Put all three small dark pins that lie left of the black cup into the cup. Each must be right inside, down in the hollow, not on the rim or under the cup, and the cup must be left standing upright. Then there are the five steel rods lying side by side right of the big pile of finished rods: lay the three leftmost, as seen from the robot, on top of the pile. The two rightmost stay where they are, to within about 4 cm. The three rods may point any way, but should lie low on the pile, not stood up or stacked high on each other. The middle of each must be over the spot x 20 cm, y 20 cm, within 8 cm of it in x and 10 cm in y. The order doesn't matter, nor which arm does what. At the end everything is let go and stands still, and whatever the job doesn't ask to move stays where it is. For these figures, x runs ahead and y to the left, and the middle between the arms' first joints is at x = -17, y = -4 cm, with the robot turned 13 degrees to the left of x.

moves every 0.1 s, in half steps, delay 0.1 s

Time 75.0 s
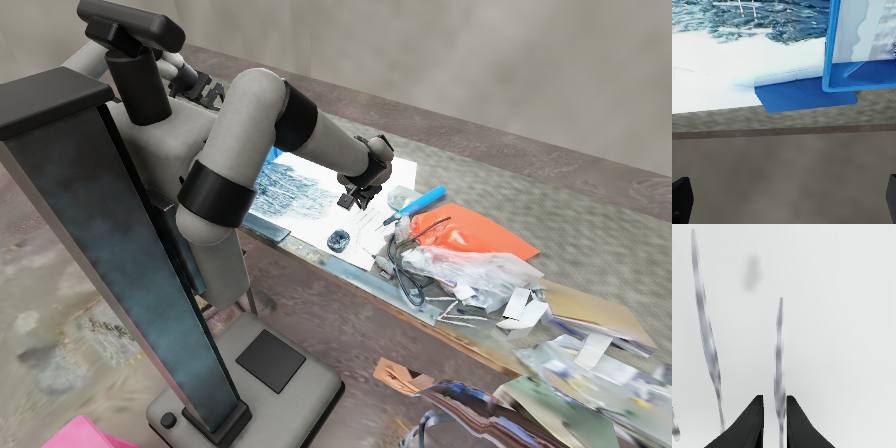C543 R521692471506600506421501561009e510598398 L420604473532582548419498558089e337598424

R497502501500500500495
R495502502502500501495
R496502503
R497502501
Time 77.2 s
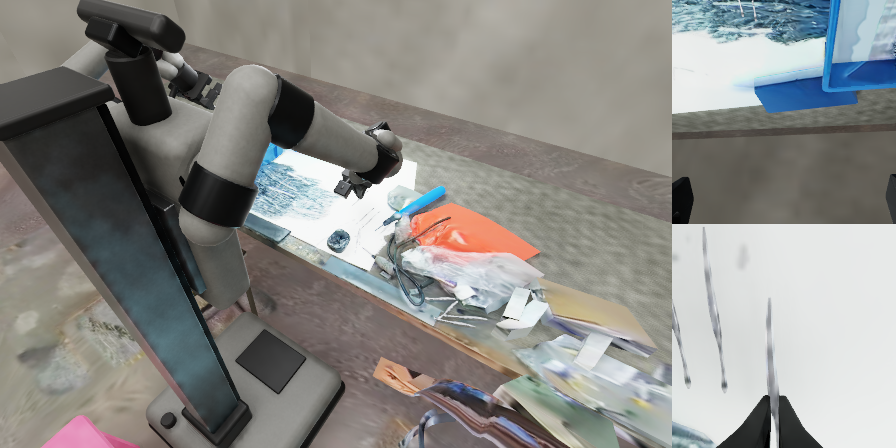C543 R518681472505600506421500561004e514593394 L420604473532582548419498558089e337598424

R470498510
R467496512502496501500
R465498511
R465498511
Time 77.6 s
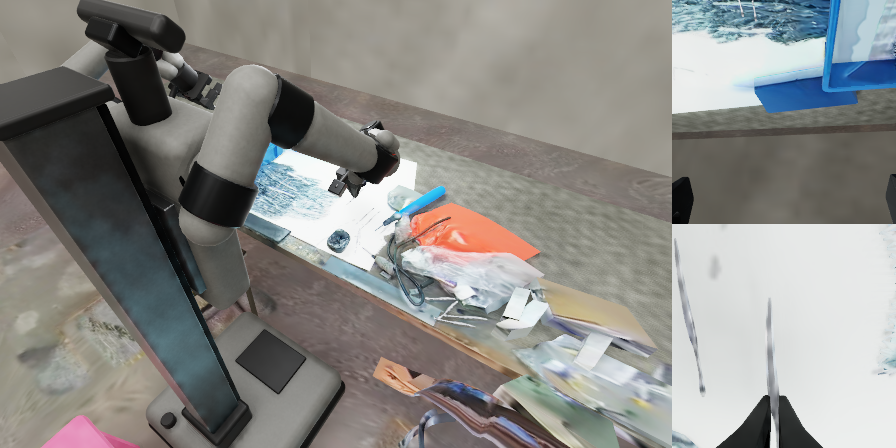C543 R514681473506600507420501560004e514593394 L420604473532582548419498558089e337598424

R463498510
R465500511
R465500511
R463500510
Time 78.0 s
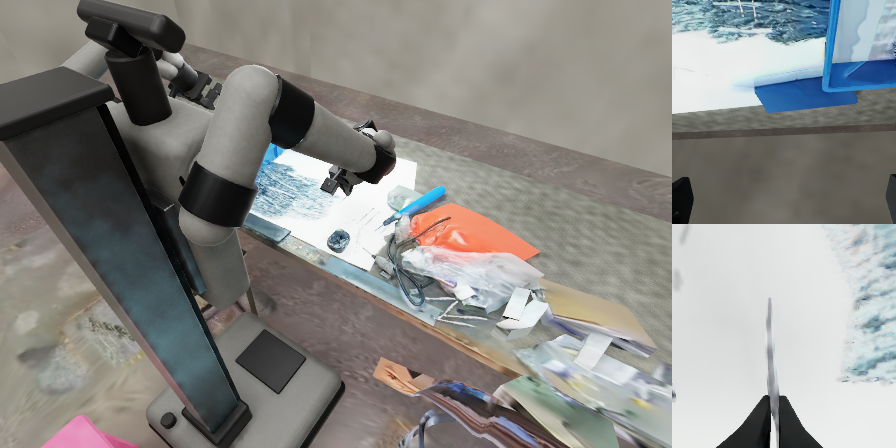C543 R508680475506600507420501560004e513593395 L420604473532582548419498558089e337598424

R461498509499496502500
R461498509
R463498510
R463500510
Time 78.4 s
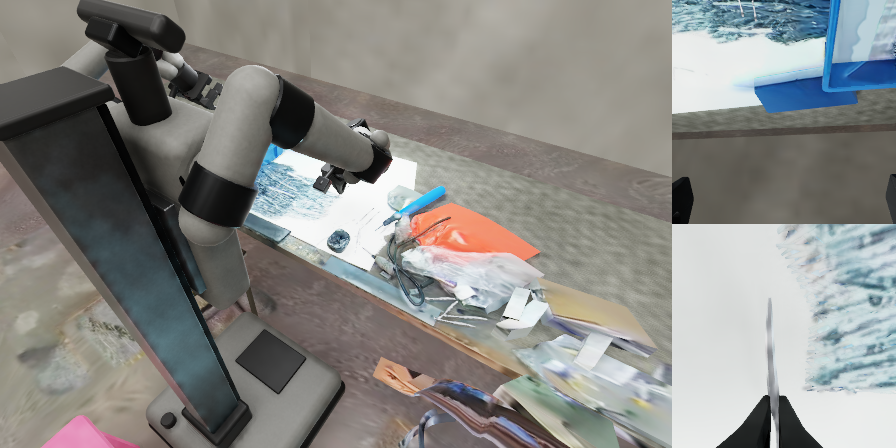C543 R503680477506600507419501559004e512594396 L420604473532582548419498558089e337598424

R463498510
R471500508
R472500506
R470500507502498501500
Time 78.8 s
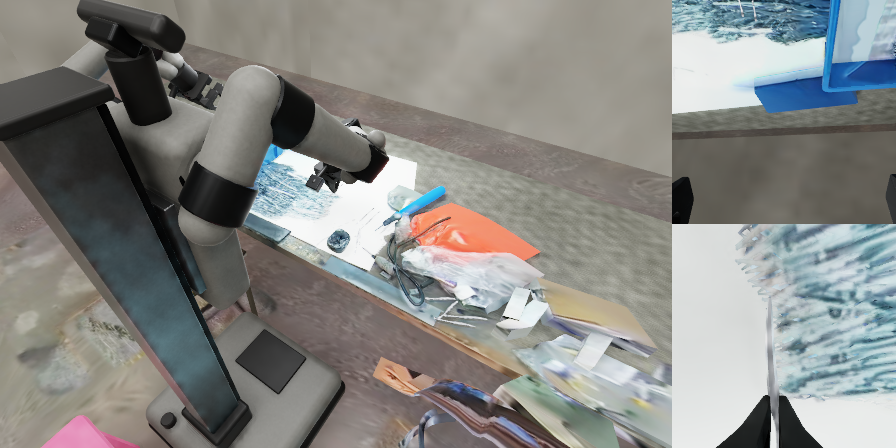C543 R498680478506600507419501559004e511595397 L420604473532582548419498558089e337598424

R461498509
R461498511
R463498510
R461498509
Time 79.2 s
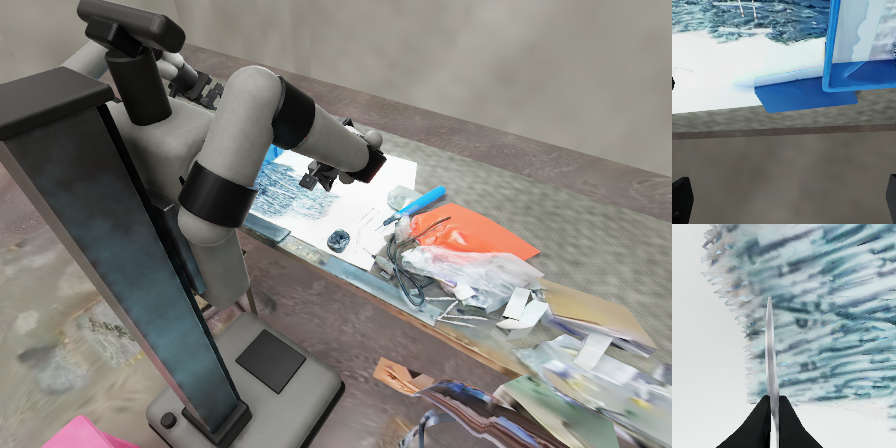C543 R492680480506600507419501558004e509596398 L420604473532582548419498558089e337598424

R461498509
R471498508
R471500508499496502500
R470500507
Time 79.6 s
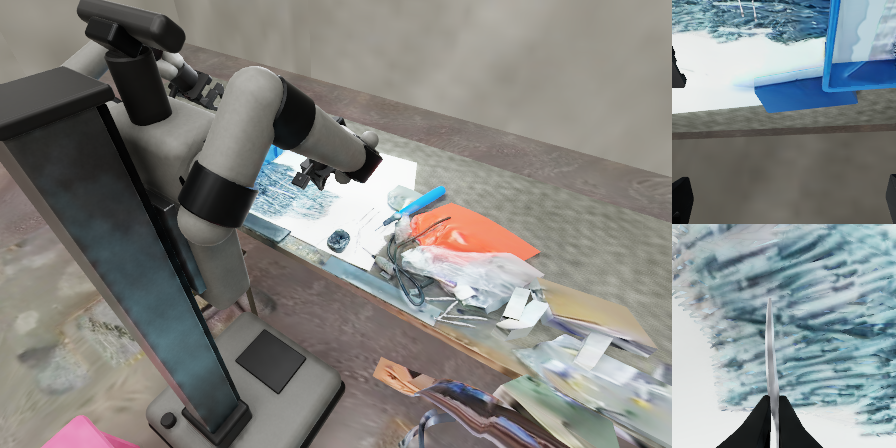C543 R487679481506600507418500558004e508597400 L420604473532582548419498558089e337598424

R464500509
R468500506
R467500508
R464500509
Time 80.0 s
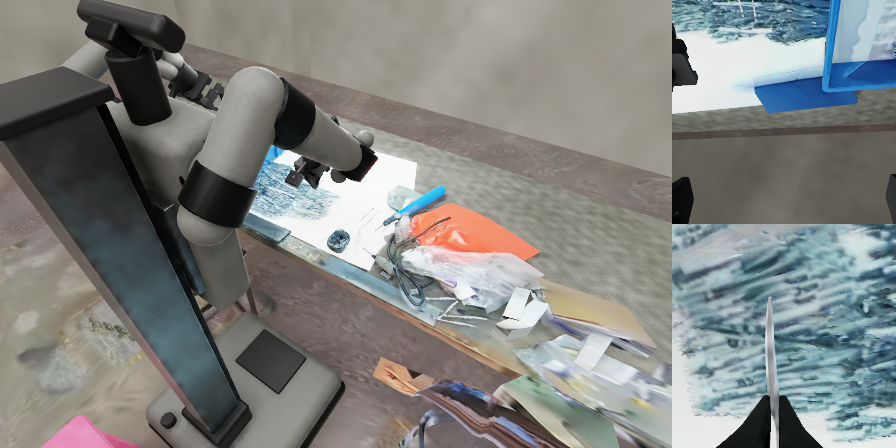C543 R482679483506600507418501557004e505597401 L420604473532582548419498558089e337598424

R461500509
R472500506
R477500506500498500500
R475502505
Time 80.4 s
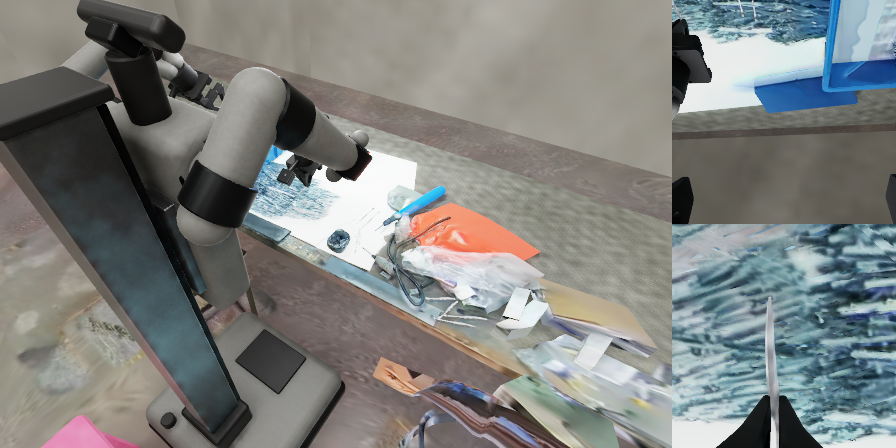C543 R476678484505600508417500556004e503598403 L420604473532582548419498558089e337598424

R468502506
R467500508
R469502509
R469502509
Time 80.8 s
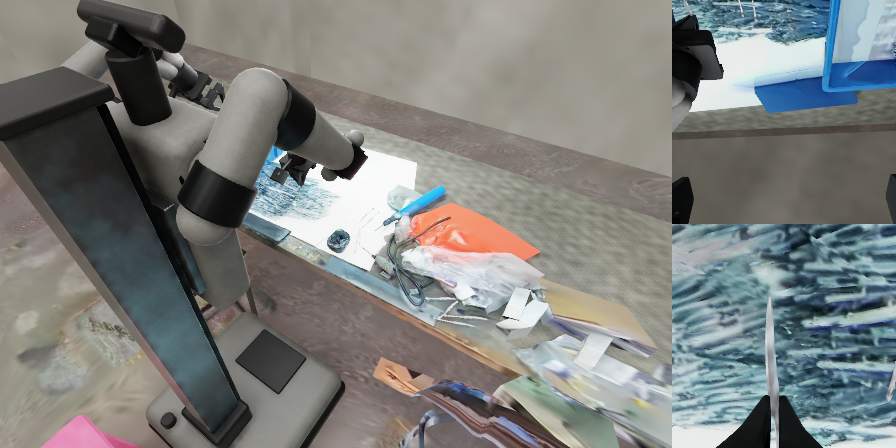C543 R470678485505600508417500556004e501599405 L420604473532582548419498558089e337598424

R467502508500498500500
R479502505
R481506506
R479510505
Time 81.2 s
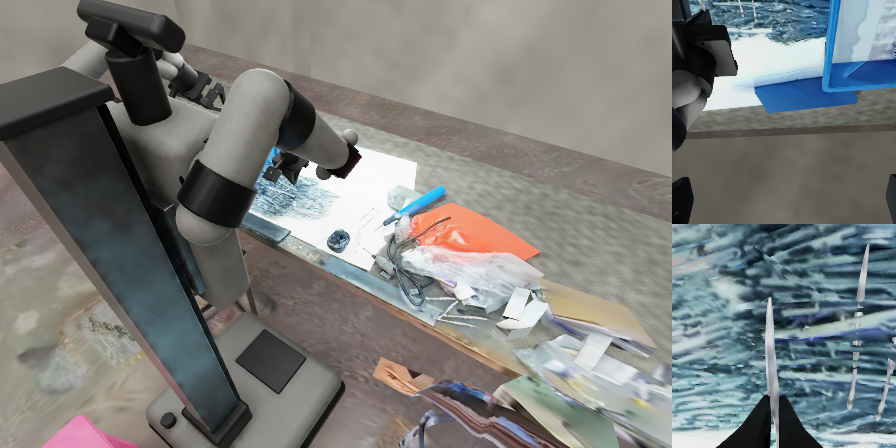C543 R465678487504600508416499555004e498599407 L420604473532582548419498558089e337598424

R470510507500498500500
R467508508
R470510510
R479508505
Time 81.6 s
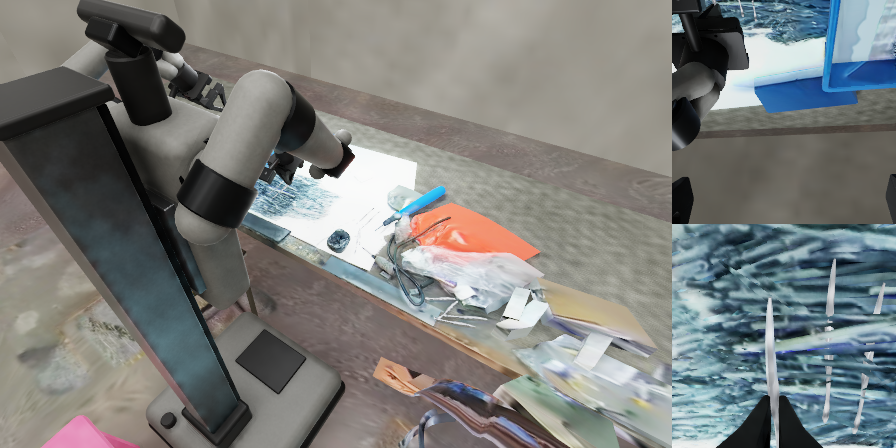C543 R460680488505600508416500554004e495600409 L420604473532582548419498558089e337598424

R485514503
R489524503
R485530503
R487522503
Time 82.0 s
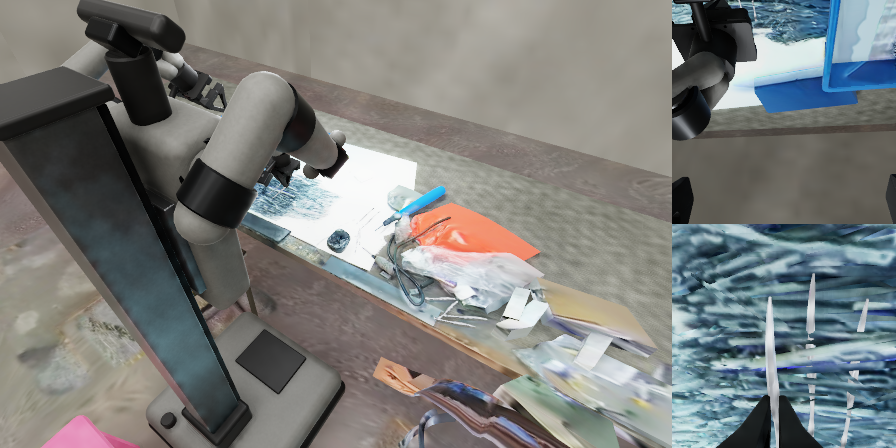C543 R458683489505600507416501555004e492602410 L420604473532582548419498558089e337598424

R489514503
R495506502500498500514
R497504501500498500507
hold
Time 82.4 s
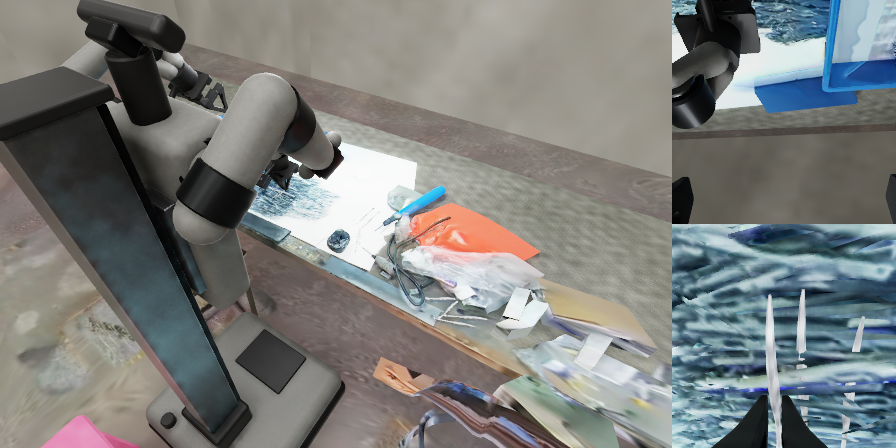C543 R457686489505600507416501555010e490602411 L420604473532582548419498558089e337598424

hold
hold
hold
hold
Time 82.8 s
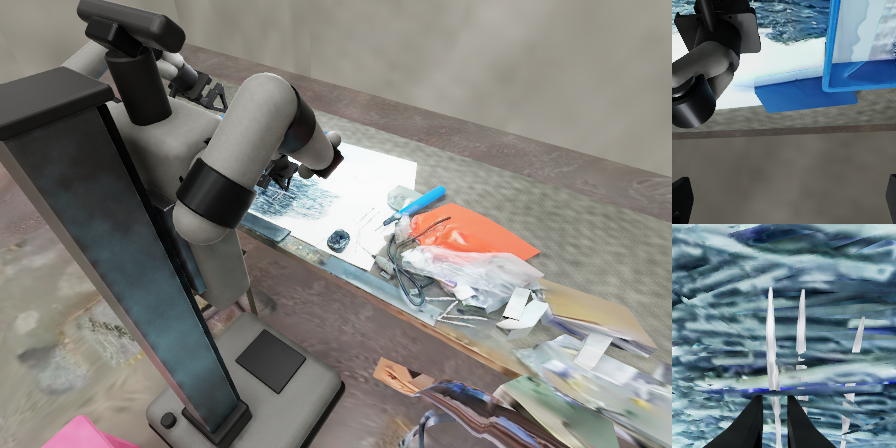C543 R457686489505600507416501554011e489602411 L420604473532582548419498558089e337598424

R497486501
R500474500
R500452500
R505440498
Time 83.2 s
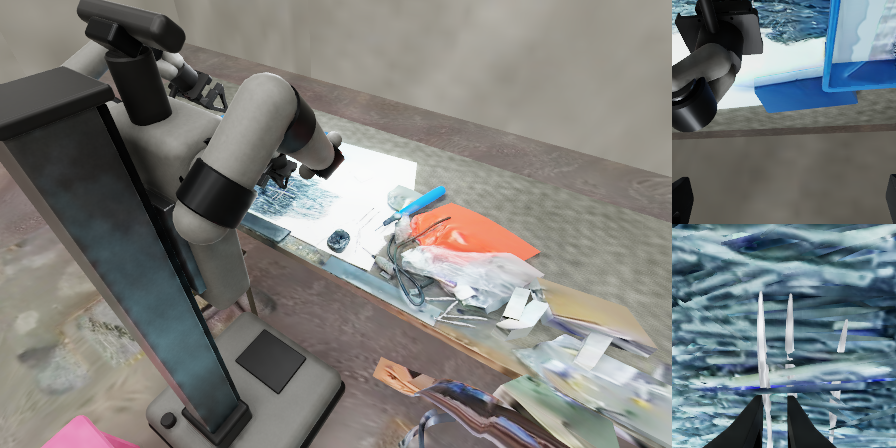C543 R455683489504600507415500553011e491602410 L420604473532582548419498558089e337598424

R515428492
R521422486
R532428478501502498534
R535436475499504497534e549450478
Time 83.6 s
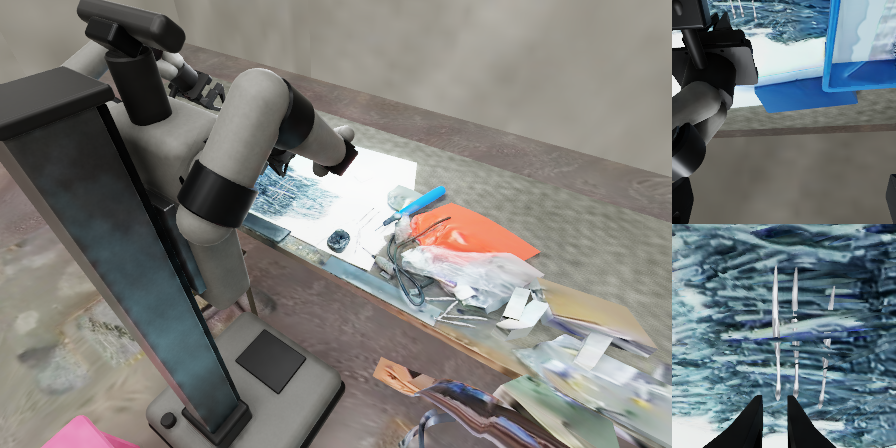C543 R456669487504600508415499553017e497598408 L420604473532582548419498558089e337598424

R526464484498504499523e529460488
R515484497501502498505
R503498499
hold
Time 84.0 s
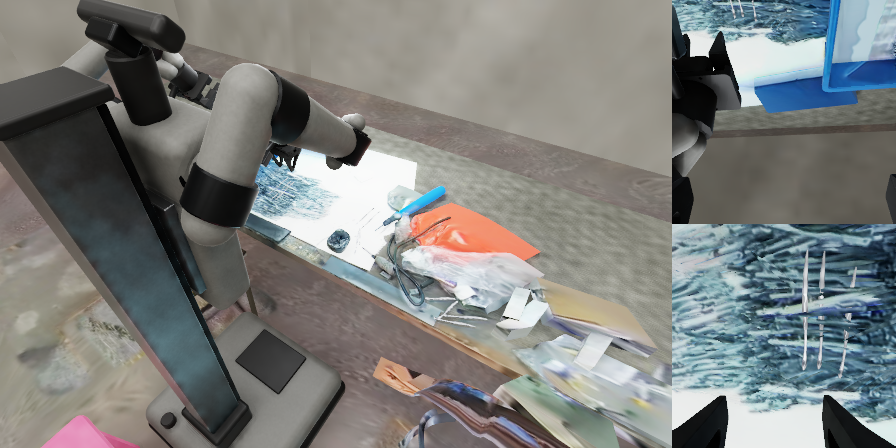C543 R460662485505600507416500554044e503592406 L420604473532582548419498558089e337598424

hold
hold
hold
hold
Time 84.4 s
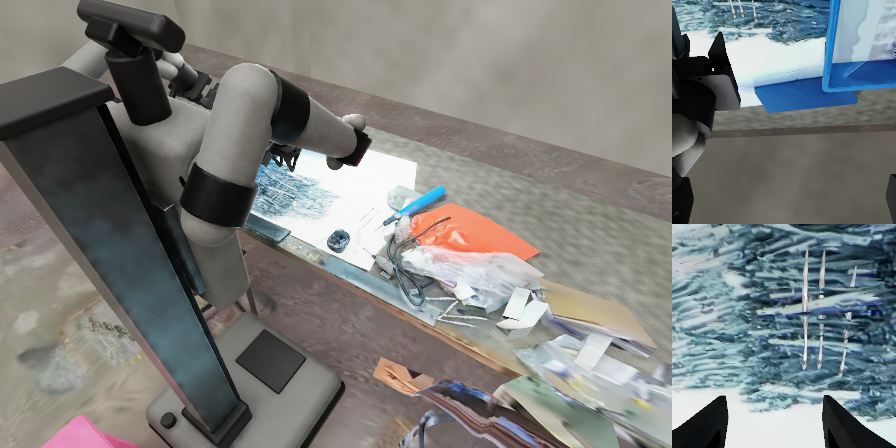C543 R461662485505600508416500554044e503592406 L420604473532582548419498558089e337598424

hold
hold
hold
hold
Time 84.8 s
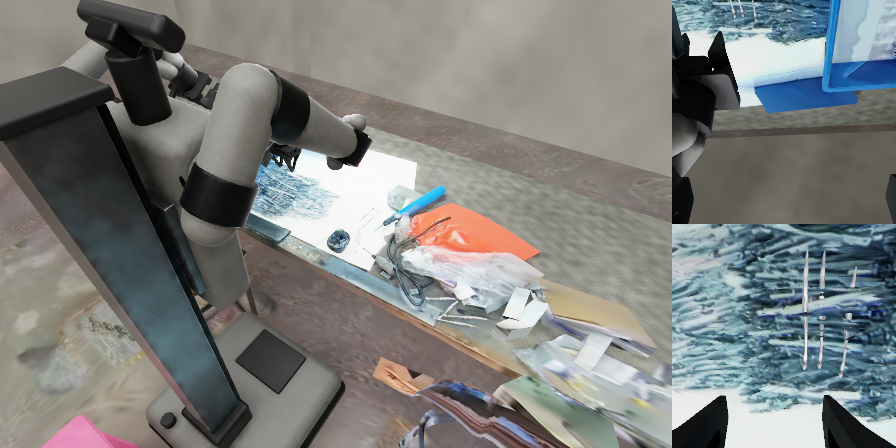C543 R461662485505600508416500554044e503592405 L420604473532582548419498558089e337598424

hold
hold
hold
hold
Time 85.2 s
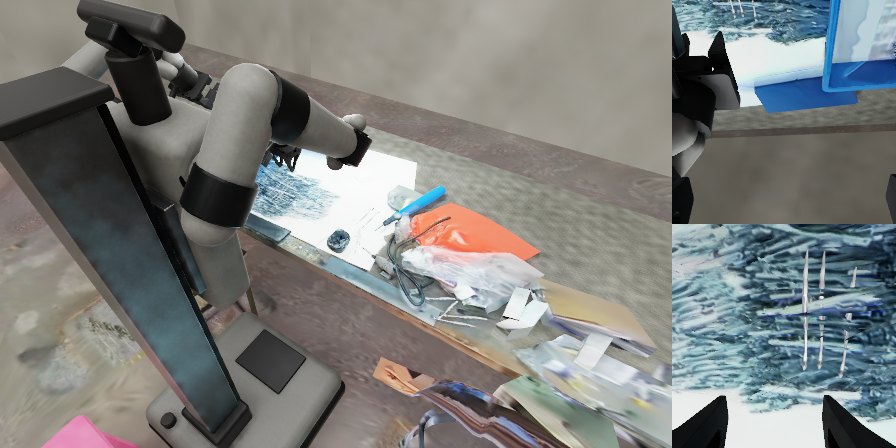C543 R461662485505600508416500554044e503592405 L420604473532582548419498558089e337598424

hold
hold
hold
hold
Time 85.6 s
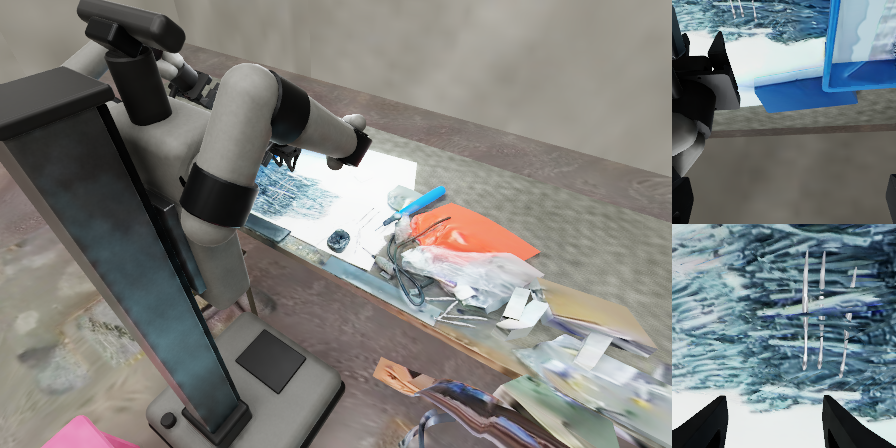C543 R461662485505600508416500554044e503592405 L420604473532582548419498558089e337598424

done
